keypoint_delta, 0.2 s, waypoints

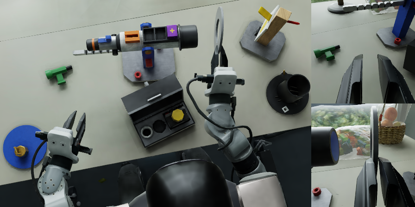R 148 778 290, 3 0 100, 100 -1 -3, 5. L -182 817 140, 23 25 94, 97 0 -24, 16. Camera 933, 0 98 20, 100 0 0

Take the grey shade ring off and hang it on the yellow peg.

R523510542547499498536498491 L500500500505499499496499501
